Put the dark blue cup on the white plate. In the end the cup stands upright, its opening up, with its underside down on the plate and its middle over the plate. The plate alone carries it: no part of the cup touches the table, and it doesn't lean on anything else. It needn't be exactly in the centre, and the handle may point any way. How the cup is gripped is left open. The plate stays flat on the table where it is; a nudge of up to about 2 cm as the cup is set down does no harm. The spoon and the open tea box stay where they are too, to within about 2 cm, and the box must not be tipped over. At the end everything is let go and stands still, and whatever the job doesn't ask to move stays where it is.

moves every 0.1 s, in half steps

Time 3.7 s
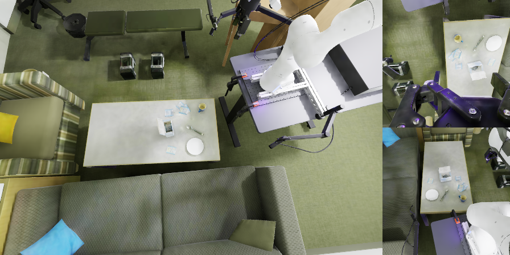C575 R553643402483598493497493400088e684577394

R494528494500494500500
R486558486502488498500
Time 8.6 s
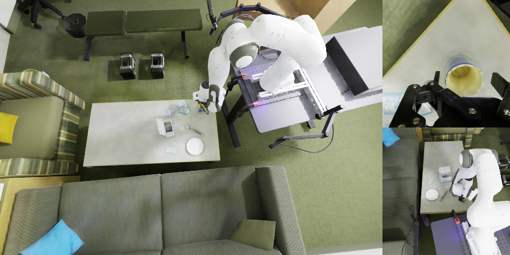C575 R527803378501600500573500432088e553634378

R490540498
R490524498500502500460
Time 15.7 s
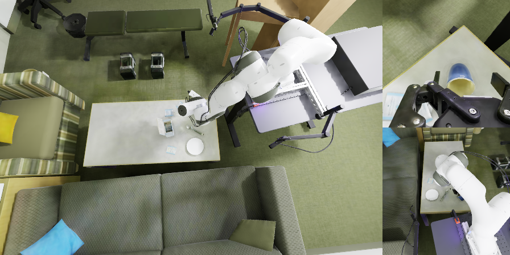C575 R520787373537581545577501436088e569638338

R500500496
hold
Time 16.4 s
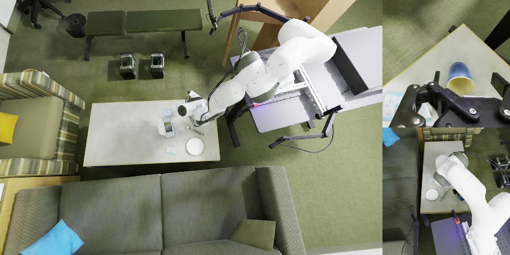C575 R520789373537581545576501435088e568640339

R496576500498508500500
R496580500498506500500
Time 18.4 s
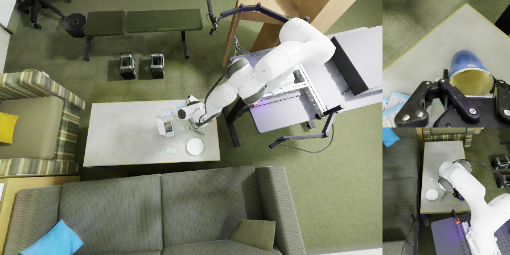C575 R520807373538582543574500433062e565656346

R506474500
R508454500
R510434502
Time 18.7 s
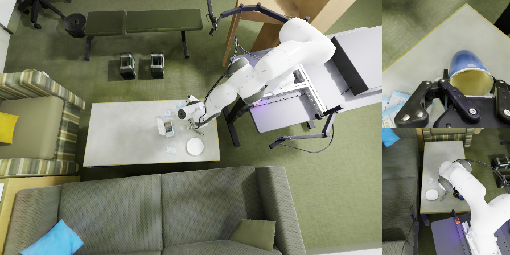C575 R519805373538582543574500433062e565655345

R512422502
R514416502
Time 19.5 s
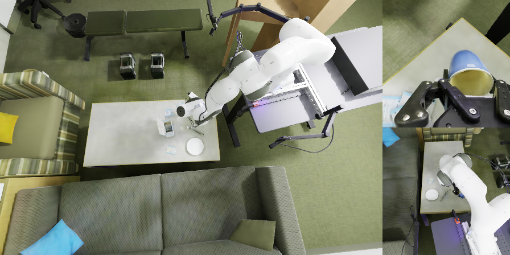C575 R520794373539581543573500432062e565644344

R510484502
R508486502
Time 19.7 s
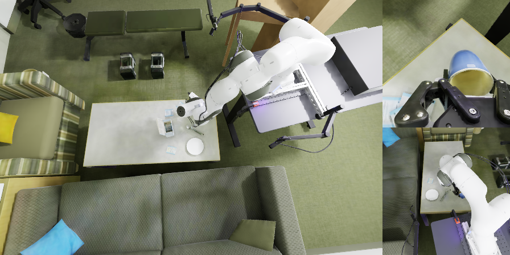C575 R520794373540581543573500432062e565644344

R506486502
R506486502
R506486502
R506486502
R506486502
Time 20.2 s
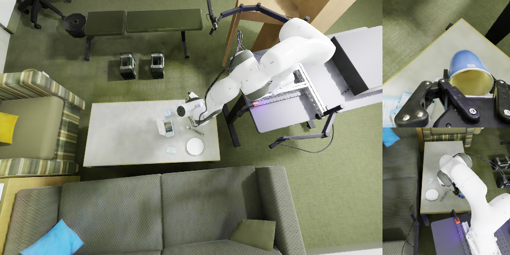C575 R520794373539581543573500432062e565643344

R506486502
R506488500
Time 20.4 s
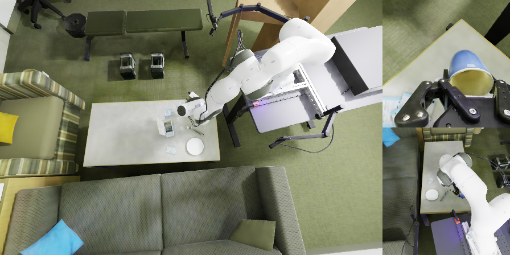C575 R520793373539582543573501432062e565642343

R504492500
R502496500
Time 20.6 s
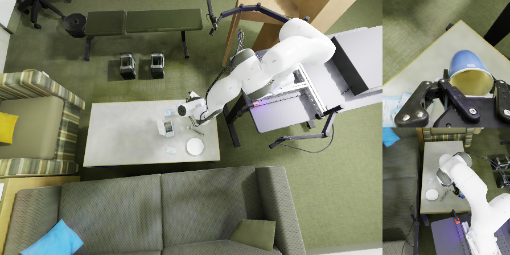C575 R521792373539582543574500432062e565641343

hold
R498502504
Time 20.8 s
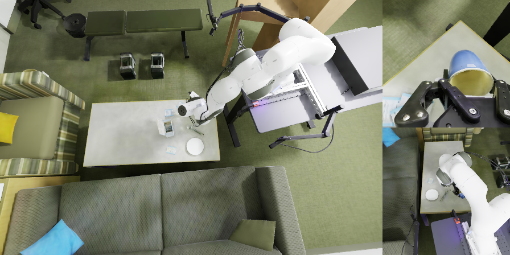C575 R521792373539582543574500433062e565640343

R498502504
R496502502
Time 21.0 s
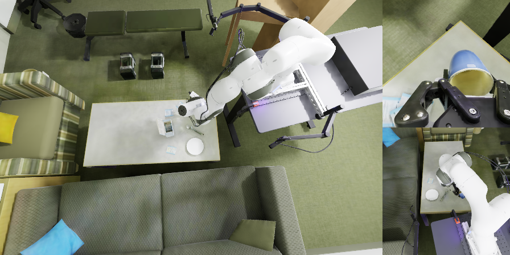C575 R521792373539582543574500433062e565640343

R496502502
R496502502
R496502502
R496502502
R496502502
R492502476494500506490
R488500452486500512490
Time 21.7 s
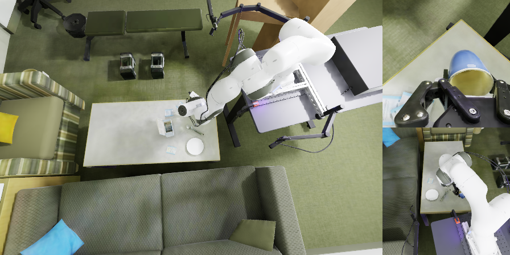C575 R520792372537583542575501433062e565640343

R486498420478500518490
R490494396472502520490
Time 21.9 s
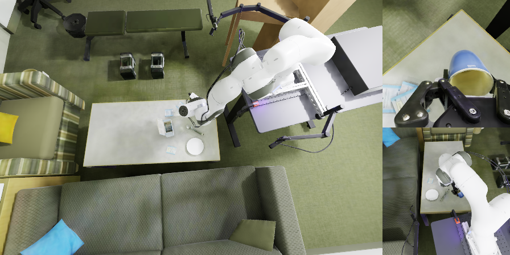C575 R518793366532587538575501434062e566638342

R490490376468504524490
R490488366464504528490
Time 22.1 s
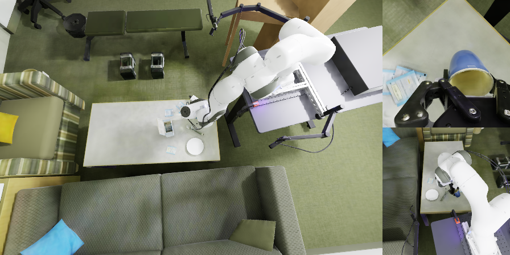C575 R517793360527590533575501434062e566636342

R490490362462504530490
R490490362462504530490
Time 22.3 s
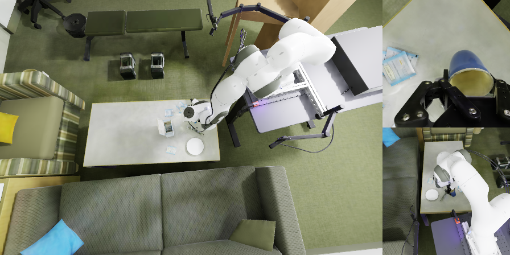C575 R515792346517596522575501434062e567632341

R490492364462504530490
R486492366462504530490
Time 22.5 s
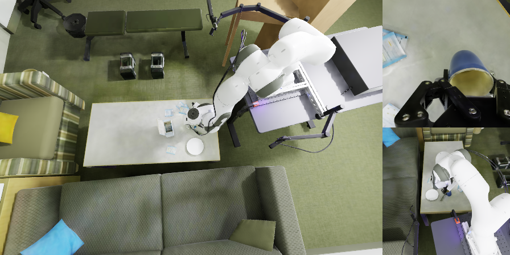C575 R514792335509599513575502434062e568630340

R484496366460504530490
R480498368460504530490e478510530
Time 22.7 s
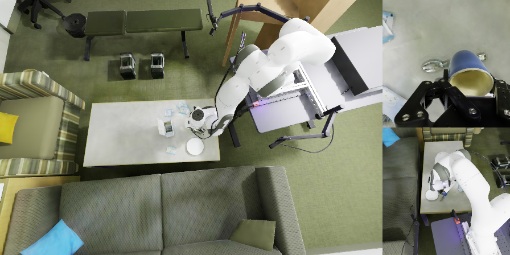C575 R513791323500600503576502435062e568630340

R476504372460504528490
R474510374460506528490
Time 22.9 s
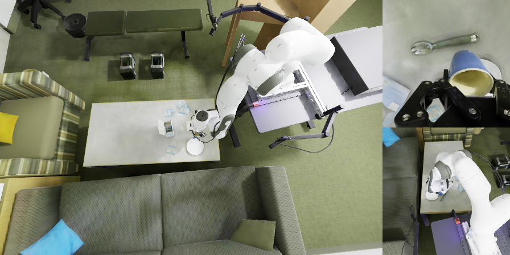C575 R511790313492599492575501434062e566630342

R472526382472504520490
R470544386482504512490
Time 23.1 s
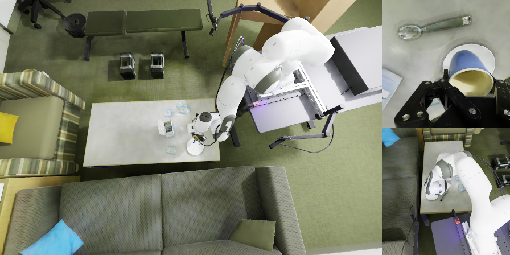C575 R511790304487598485575500434062e566633343

R468564404492504508490
R470578418496504504490
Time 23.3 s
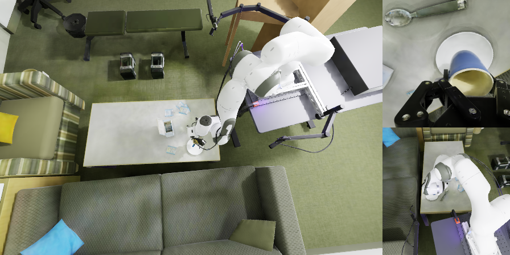C575 R509793297485597483576500435062e567637341

R478586446498506502490
R480586470500508500490
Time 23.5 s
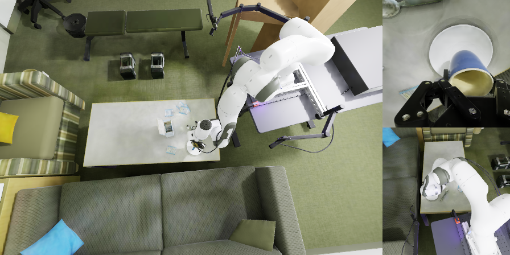C575 R509797293485597482576500435062e568643338

R480576488500508500490
R480566496500508498490
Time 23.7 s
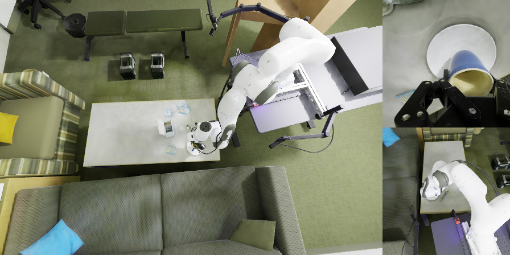C575 R509801292484597483576501435062e569647338

R482554498500508498490
R486544496498508498490
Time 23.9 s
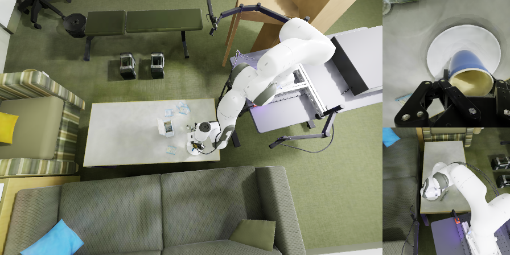C575 R508804292484597483576501435062e569650338

R488536496498508498490
R492530496500508498490
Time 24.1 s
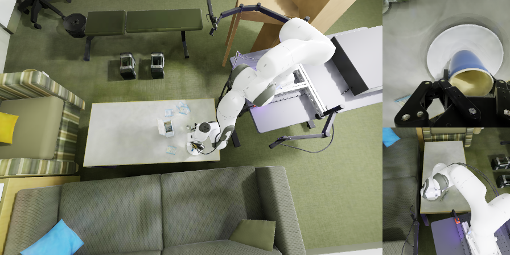C575 R508805292484597482576501435062e569652338

R494518498500508498525
R498512502500506496525
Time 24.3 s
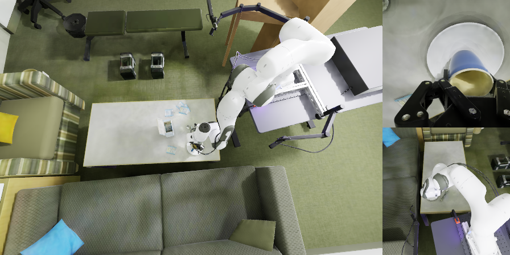C575 R507805292484597482576501435065e570652338

R500510504500506496525
R500508504500506496519
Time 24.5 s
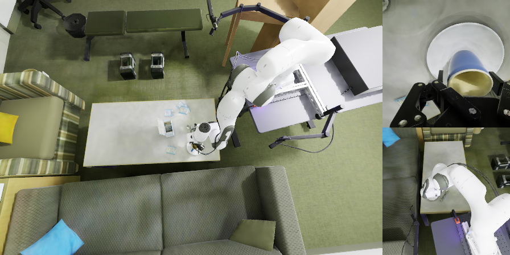C575 R507805292484597482576501435082e570652338

R500504506500506496510
R502502506500506496500
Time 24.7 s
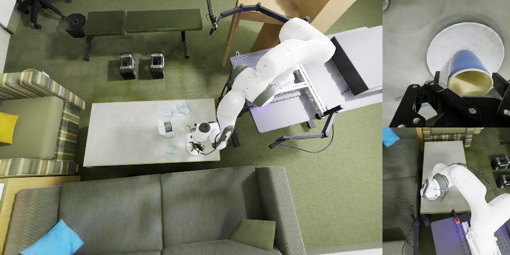C575 R507805291483597482576501435088e570652338

R506482508500506496500
R510462512500506496500
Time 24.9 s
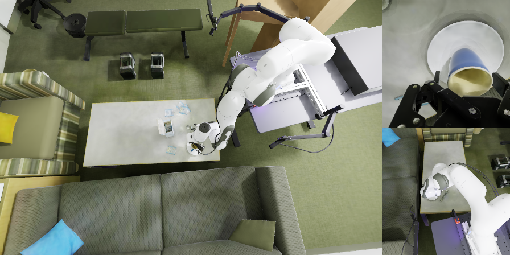C575 R507804291483597482576501435088e569651338

R512434514500506496500
R512414514500506496500
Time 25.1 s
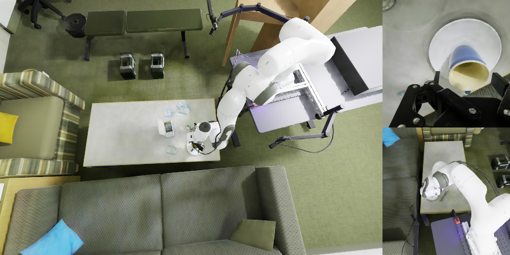C575 R506799291483597482576502435088e569647338

R514408514500506494500
R516410514500508494500
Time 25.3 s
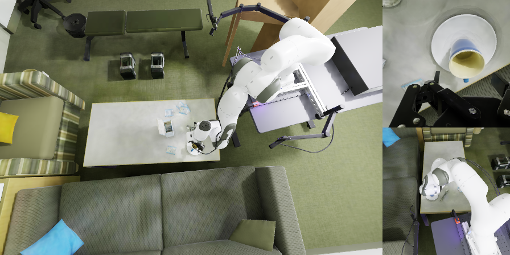C575 R506792291482597482576502435088e569640338

R518426516500508494500
R520444518500508494500
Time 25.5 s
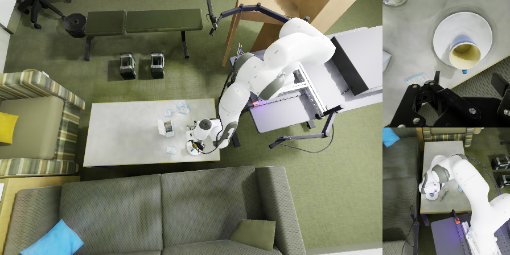C575 R506786291482597482576502435088e569634338

R520468516502506494500
R518486514500506494500
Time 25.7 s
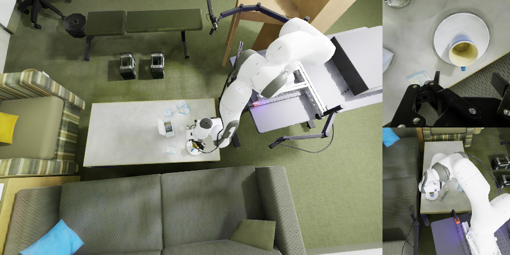C575 R507783292483597482576502435088e569631338

R514498512500506494500
R512504510500506494500
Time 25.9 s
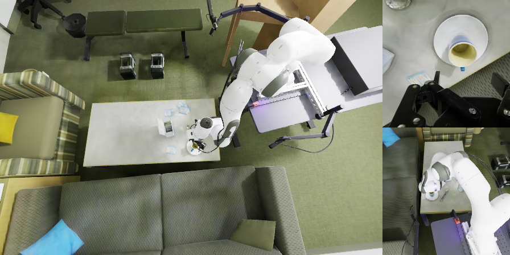C575 R507783292483597482576502435088e569630338

R508506508500506494500
R506506506500506496500
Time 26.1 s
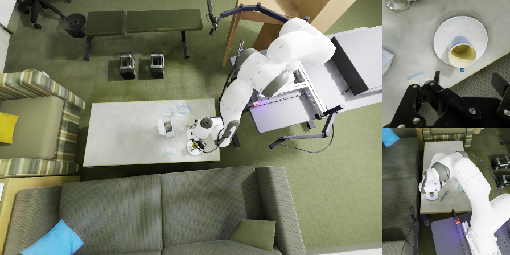C575 R508783292483597483576502435088e569630338

R506506506500506496500
R506506506500506496500
R506504506500506496500
R504504504500506496500
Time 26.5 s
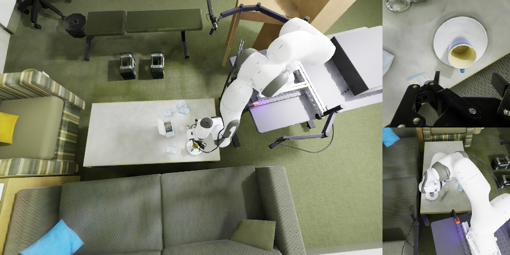C575 R508783293483597483576501435088e569630338

R504504504500506496500
R504504502500506496500
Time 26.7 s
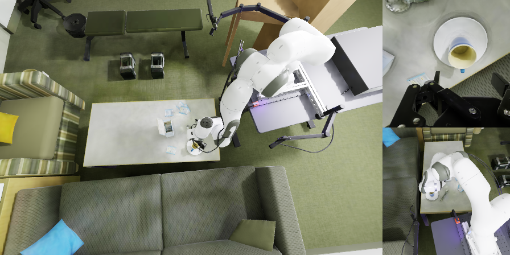C575 R508783293483597483575501434088e569630338

R504504502500506496500
R504504502
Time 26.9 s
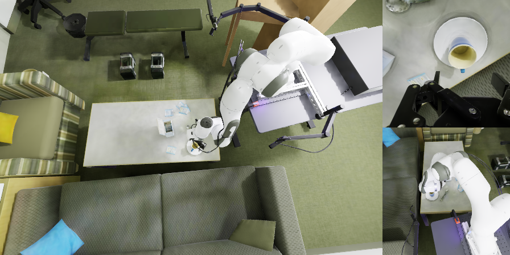C575 R508783293483597483575501434088e569630338

R504504502
R504504502
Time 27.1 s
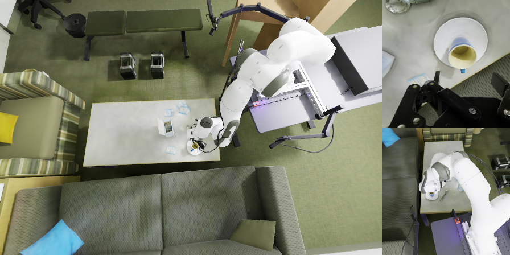C575 R508783293483597483575501434088e569630338

R504504500
hold
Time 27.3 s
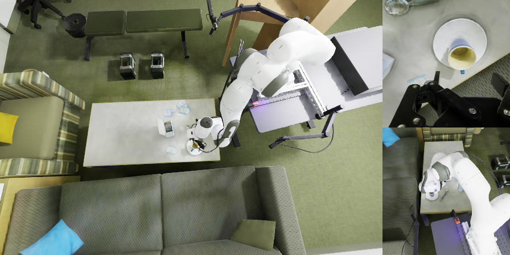C575 R508783293484597483574500433088e569630338

hold
hold
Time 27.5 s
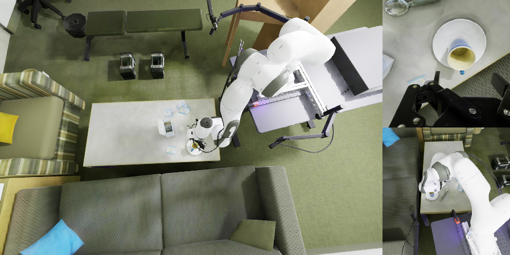C575 R509784293484597483574500433088e569630338

hold
hold
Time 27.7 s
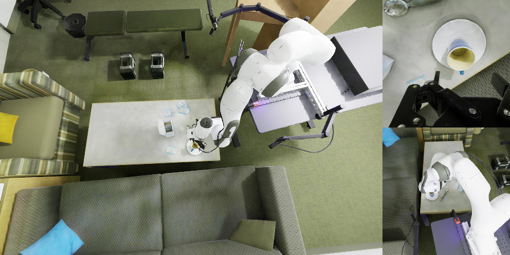C575 R509784293485597483574500433088e570630338

hold
R496500500
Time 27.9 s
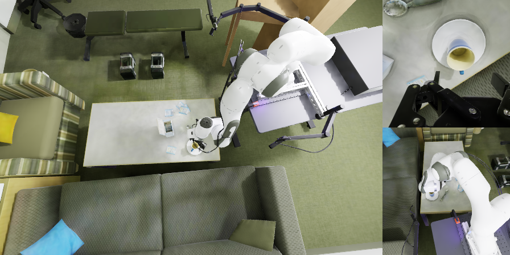C575 R509784293485597483574500432088e570630338

R496500500
hold
